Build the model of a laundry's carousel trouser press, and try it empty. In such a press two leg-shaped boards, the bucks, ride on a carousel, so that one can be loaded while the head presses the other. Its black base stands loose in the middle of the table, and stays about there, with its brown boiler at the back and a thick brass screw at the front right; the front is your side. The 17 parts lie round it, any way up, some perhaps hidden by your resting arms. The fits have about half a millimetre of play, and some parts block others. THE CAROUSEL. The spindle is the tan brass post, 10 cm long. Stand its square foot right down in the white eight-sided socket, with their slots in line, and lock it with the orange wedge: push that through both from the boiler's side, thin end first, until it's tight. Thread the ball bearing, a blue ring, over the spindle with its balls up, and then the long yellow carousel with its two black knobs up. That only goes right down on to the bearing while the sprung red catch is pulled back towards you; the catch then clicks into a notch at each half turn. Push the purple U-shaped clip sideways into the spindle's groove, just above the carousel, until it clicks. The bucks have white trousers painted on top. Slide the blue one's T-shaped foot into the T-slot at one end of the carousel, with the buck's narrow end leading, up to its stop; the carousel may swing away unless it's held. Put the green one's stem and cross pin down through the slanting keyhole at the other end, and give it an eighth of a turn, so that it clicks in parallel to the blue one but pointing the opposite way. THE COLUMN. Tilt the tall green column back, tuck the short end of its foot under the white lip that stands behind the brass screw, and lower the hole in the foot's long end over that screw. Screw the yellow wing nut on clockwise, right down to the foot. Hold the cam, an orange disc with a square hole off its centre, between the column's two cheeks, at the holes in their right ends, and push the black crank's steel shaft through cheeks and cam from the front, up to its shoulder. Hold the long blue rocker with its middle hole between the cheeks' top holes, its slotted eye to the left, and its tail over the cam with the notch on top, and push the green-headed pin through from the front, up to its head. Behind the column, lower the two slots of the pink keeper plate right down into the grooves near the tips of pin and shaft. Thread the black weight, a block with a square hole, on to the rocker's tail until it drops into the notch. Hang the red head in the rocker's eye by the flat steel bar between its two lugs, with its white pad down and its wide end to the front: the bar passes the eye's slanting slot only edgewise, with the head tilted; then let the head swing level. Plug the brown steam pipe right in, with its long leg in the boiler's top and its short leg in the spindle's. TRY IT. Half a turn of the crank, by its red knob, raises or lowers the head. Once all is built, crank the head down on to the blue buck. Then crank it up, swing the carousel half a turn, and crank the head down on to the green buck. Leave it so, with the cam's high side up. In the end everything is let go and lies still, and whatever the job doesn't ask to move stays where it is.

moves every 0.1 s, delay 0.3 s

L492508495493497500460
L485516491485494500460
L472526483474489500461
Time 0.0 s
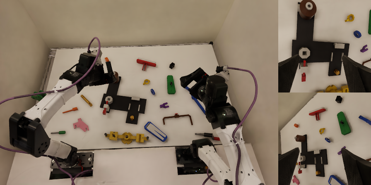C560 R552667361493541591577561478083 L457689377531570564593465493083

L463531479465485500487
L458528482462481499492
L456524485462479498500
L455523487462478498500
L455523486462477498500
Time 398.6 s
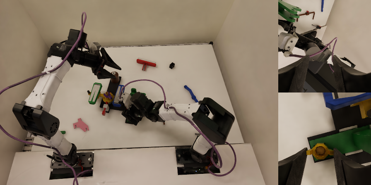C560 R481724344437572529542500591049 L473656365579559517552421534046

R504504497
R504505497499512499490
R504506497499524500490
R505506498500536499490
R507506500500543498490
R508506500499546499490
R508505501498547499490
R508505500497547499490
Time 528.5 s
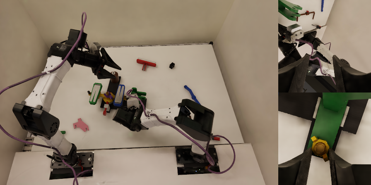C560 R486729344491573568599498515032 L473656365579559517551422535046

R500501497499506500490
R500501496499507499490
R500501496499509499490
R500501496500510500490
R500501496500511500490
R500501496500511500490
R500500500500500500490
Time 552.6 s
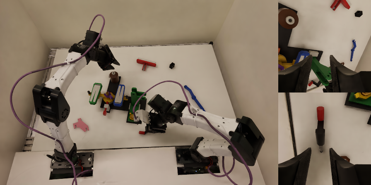C560 R511718323452588499494498600035 L464689403534578553581447525034

L467519568527480533500
L465516563526478534500
L466516554524477533500
L468516546523477531500
L479520534519481525500
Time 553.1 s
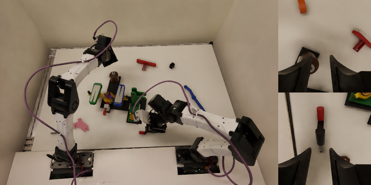C560 R511718323452588499494498600035 L455706424496570572591473531034

L488523526515485519500
L491526515510490514500
L491528509505493510500
L489516509504495507500
L487510509504495505500
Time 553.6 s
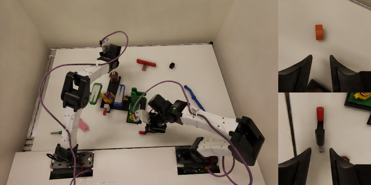C560 R511718323452588499494498600035 L449722434466554577590495543034

L489505507503495504500
L490501506503495503500
L491499505503496503500
L491496505504496503500
L491496506504496503500
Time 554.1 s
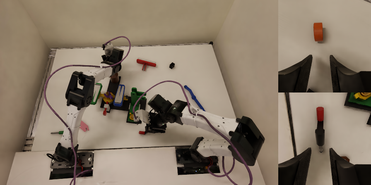C560 R511718323452588499494498600035 L449728436464553577590498543034

L491496505503495503500
L491498504502496503500
L493498503502497502500
L495498502
L497497502
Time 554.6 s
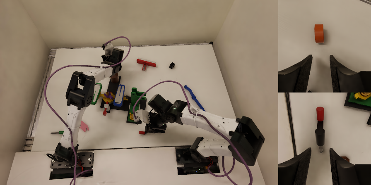C560 R511718323452588499494498600035 L448727437462551577589498545034

L499498501
hold
hold
hold
L504500500495509498522
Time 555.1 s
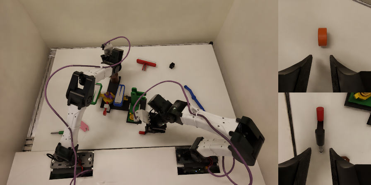C560 R511718323452588499494498600035 L446727437460549577588499547034

L508500500491518497522
L513497499486533494516
L518492496484545492500
L514482494486550491500
L510473493491552490500
L507471493497552489500
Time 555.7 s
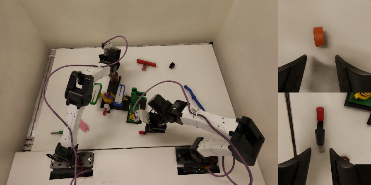C560 R511718323452588499494498600035 L446730438476558578596500529056

L506474490500552489500
L506480489504552489500
L508481489508552488500
L508481489513551487500
L508482489517550486500
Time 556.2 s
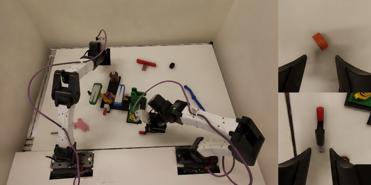C560 R511718323452588499494498600035 L440724439522563574597490479056

L505489491519546486500
L503498492520543486500
L501506495519538487500
L500506497518533487500
L503503499516527488500
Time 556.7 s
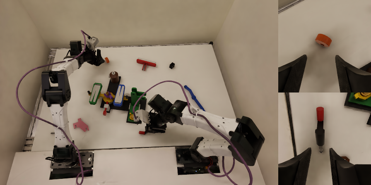C560 R511718323452588499494498600035 L433721439561547563576487436056

L506502500514522489500
L514502498510518491500
L519504497507515493500
L518500495504512494500
L516496494503510495500
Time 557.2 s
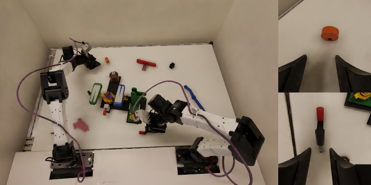C560 R511718323452588499494498600035 L428728442578532553558493419056

L515493493502509495500
L515493492501508496500
L514494492501508496500
L514495492500507496500
L512495493500507496500
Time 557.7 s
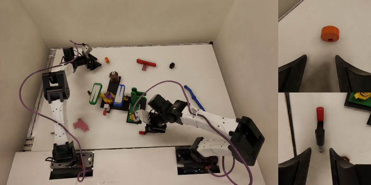C560 R511718323452588499494498600035 L429729443581529551555495417056

L509497494500505497500
L507498496499503498500
L505501496
L504502498
L502503498
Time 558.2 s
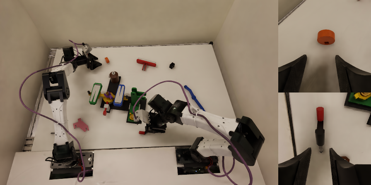C560 R511718323452588499494498600035 L431727442584525547550494414056

L500503499
L499503499
L499503499
L499503499
L499503499
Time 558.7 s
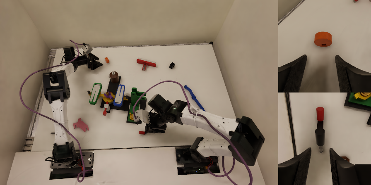C560 R511718323452588499494498600035 L432727441585525546549494413056

L499503499
L499503499
L499503499
L499503499
L499503499
L499502499
L499502500
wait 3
L503500504503500501500
L507500508504499501500
L514502510505499501500
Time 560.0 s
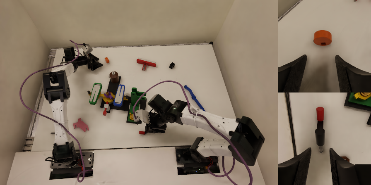C560 R511718323452588499494498600035 L432728441585526546550493413056

L519504512505500501500
L521505511504500501500
L516503510504500501500
L511496512505500501500
L508492514506500500500
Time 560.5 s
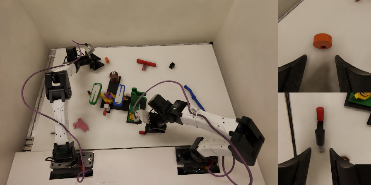C560 R511718323452588499494498600035 L437731442584527547550493414056

L508492514506500500500
L509493512506501500500
L508493510505501500500
L509493510505501500500
L509494510505501500500
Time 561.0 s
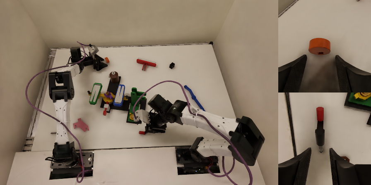C560 R511718323452588499494498600035 L440732444584527547550494414056

L507494509505501500500
L506494508505501500500
L504494507504500500500
L503494507504500501500
L503494507504500501500
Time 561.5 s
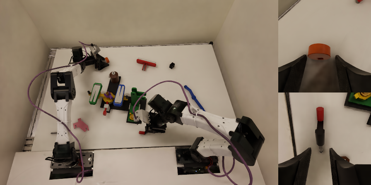C560 R511718323452588499494498600035 L442732445585526546549495413056

L503494507504500501500
L503494506504501500500
L501494504503501500500
L500495503
L499496501
L499498500
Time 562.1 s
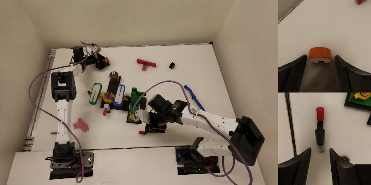C560 R511718323452588499494498600035 L443732446585525547549496413056

hold
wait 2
L500499499501500500470
L500499499501500500470
L500499499501500500478
L500500498500500500487
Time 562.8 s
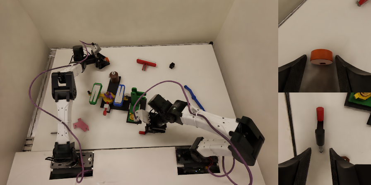C560 R511718323452588499494498600035 L443731447585525547549497413048

L500501498499500500487
L501502497499500500487
L500501498
hold
hold
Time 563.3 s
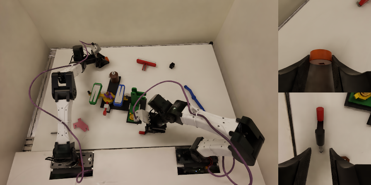C560 R511718323452588499494498600035 L443731447585524547549498413040

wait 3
R501500499500499499500 L499493497496499500490
R502501498 L499485496494499500490
R513502492497497497500 L503473496487493499490
R525504487495495494500 L508460498481488499490
R534498486496497495500 L525447496479485499490
R537492485497499497500 L543437492479485499490
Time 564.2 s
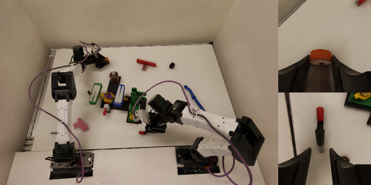C560 R511718323452588499494498600035 L443731445584527546550494413040

R531487486499500500500 L548444482483487507490
R526488486499500500500 L544457474486489515490
R519494487498499499500 L532465457490494526490
R514497490498499499500 L522471443492498534490
R509499492 L509473430495503539490
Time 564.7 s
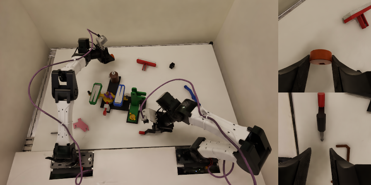C560 R520713322451587501495496600035 L458715439578541548560477423040

R506500493 L501473423497507541490
R504501494 L489476420497511542490
R503501495 L479478421498513542490
R503501495 L469480423497515541490
R503501495 L464481422497516541490
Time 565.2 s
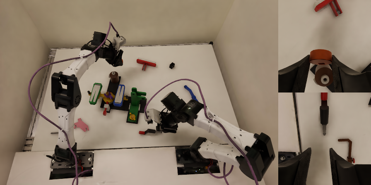C560 R523712321452587500495497600035 L469702414558572539559496420040

R503501496 L459477425497518540490
R502501497 L456474427497520539490
R502502497 L451471430497522538490
R501502498 L448470432497523538490
R501502499 L454469438498518532490
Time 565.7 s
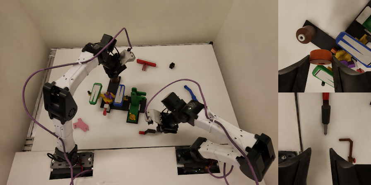C560 R523711320451587499494498600035 L462692385529592526537515408040

R501502499 L463468445500514526490
R501502499 L480487453498506517490
R501502499 L493507459495498511490
R501502499 L503536461489491509490
R501502499 L510553462485485508490
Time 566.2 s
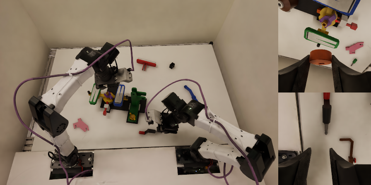C560 R523711320451587499494498600035 L451680361505597522509521403040

L510561459484481509490
R501502499 L513562458485479509490
L510562454486476510490
L507560451487475511490
L506555456492475512490
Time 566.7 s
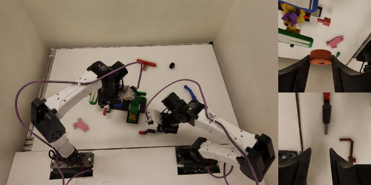C560 R523712320452587499494498600035 L453697343491600502517504401040

L507549462496476512490
L522540486502480505490
L535533505506484499490
L530532512506489498490
L521532510503493500490
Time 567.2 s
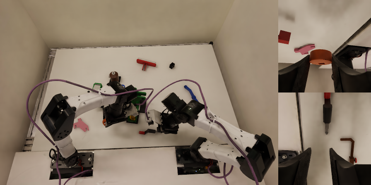C560 R524712320452588499494498600035 L455718326479597487538496408040

L510526505501496502490
L502521499499497504490
L499513497499498504490
L497508497499498504490
L498505498499498504490
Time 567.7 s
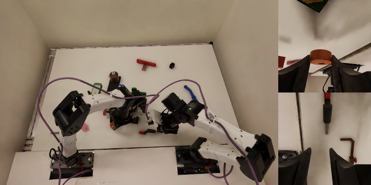C560 R524712320452588499494498600035 L462728329481598489545498411040

L498505498499498504490
L497504498499499504490
L497504498499499504490
L498503498499499504490
L498501499
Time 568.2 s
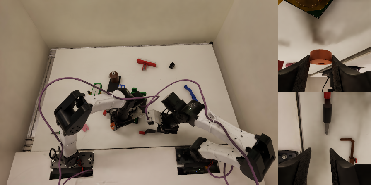C560 R524712320452588499494498600035 L462729329481597489546499411040

hold
L499497501
L499497502
L500497502
L501497502
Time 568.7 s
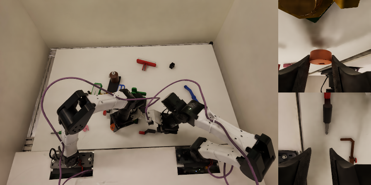C560 R524712320452588499494498600035 L461731327478597487547498412040

L502498502
L502499502
hold
hold
hold
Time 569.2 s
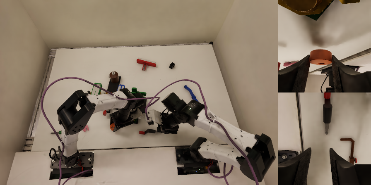C560 R524712320452588499494498600035 L461730328478597487547499412040

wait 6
L500502500
L500504501
L500507502
L500510503
L500512503
L500513503
L500512503
L499511502
L498510501
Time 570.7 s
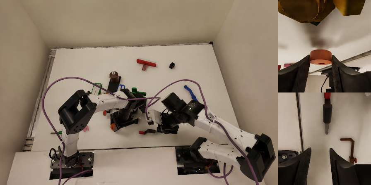C560 R524712320452588499494498600035 L462732328478597487547499412040

L498508501
L497507500
L496507500
L496506500
L496506499
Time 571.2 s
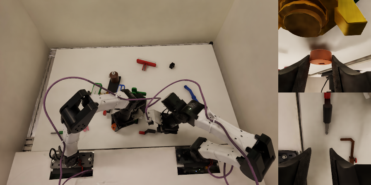C560 R524712320452588499494498600035 L462733329478597488547499412040

L496505499
L495504499
L497503499
L498501500
hold
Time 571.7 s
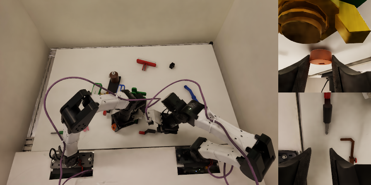C560 R524712320452588499494498600035 L462735329478597488547499412040

hold
hold
L500500500500500500516
L501500499500500500516
L501495499500501500514
L501490499
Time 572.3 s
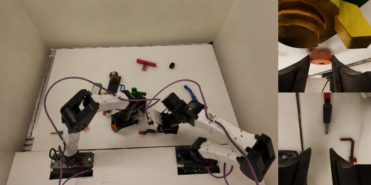C560 R524712320452588499494498600035 L462735329478597487547499411040

L501481499
L500472499
L502467500
L505464502502500497500
L505468502502500497500
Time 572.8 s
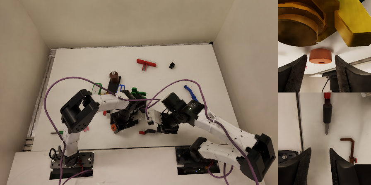C560 R524712320452588499494498600035 L461734328476596486546499411054

L504473501
L503480500
L503484501
L504486501
L505486502502500497500
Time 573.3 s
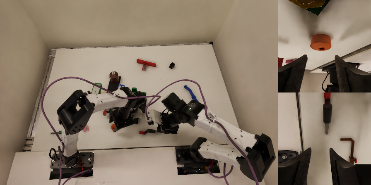C560 R524712320452588499494498600035 L461727328476596486546499411054

L505487502502500497500
L505487503502500497500
L505488502502500497500
L504491501
L501496500
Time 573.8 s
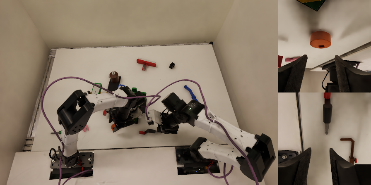C560 R524712320452588499494498600035 L461726328476596486546499411054

hold
L500502499
L501502500
L501502500
L501502500
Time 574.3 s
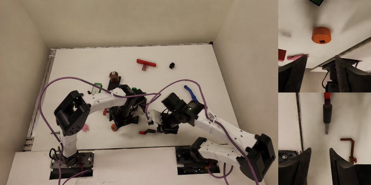C560 R524712320452588499494498600035 L462723329478597488546499411054

L501502500
L501502500
L501502500
L501502500
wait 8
L507493491497496496500
L514486481494492493500
L527480463486482485500
L536475446479474478500
L536469437474469474500
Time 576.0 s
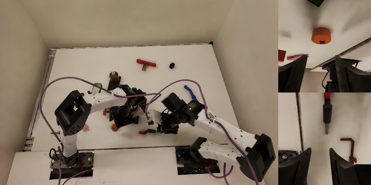C560 R524712320452588499494498600035 L463723328479597486547498412054

L532466434471468473500
L524471446476472477500
L520478460482475480500
L523479494496477481500
L527477523508477480500
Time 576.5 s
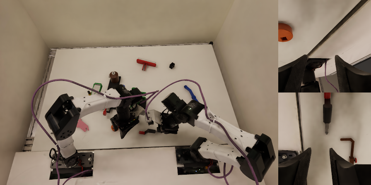C560 R524712320452588499494498600035 L473715311512592463566465434054

R494497503501500503500 L530472550518477481500
R489495506503500506500 L531469566524478481500
R476493511503499511525 L520467573528484486500
R464491515503497515525 L509466575532489490500
R450491519502496519518 L482479568530494501500
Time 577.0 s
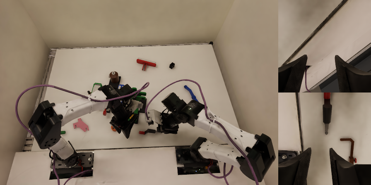C560 R523712320451587500494497600035 L480708316537590476573456448054

R441492522501495521500 L460492561527497509500
R432492523500494524500 L442504551522500516500
R426491524500492526500 L433510543518502521500
R422488522500490529500 L432510532513503521500
R419484521501489531500 L434510522509504521500
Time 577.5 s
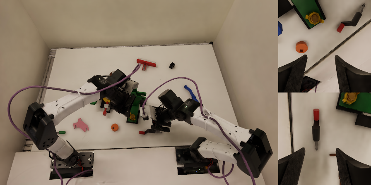C560 R509711327437578500492494599060 L474703340536593508579474445054

R421486518500487531500 L443509513506503518500
R422487515501486531500 L451507508504503515500
R432497512500488526500 L465505504503502510500
R440503510499490522500 L474503502502501506500
R452508505499492516500 L483502500501500503500
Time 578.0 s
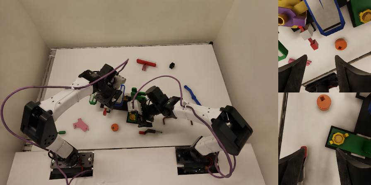C560 R486716333420559488482495598060 L454707350514598517582499443054

R461511500498494511500 L488501498
R469505497499495508500 L491500497
R475500496499495506500 L492500497
R481495500500497505500 L493500497
R485492502500498504500 L493500497
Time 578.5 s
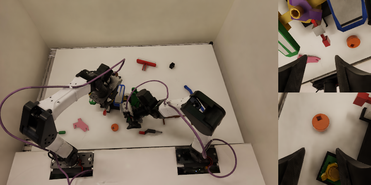C560 R474727333415548478475499597060 L449708351509598517581503442054

R487492501500499503500 L494500498
R488492501500499503500 L497500500
R488492501500499503500
R489492501500499503500
R490493501
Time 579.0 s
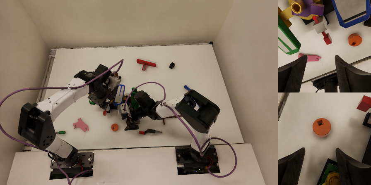C560 R472728332415547477473498596060 L447707350509598518581503442054

R494495500
R497498500
hold
hold
hold
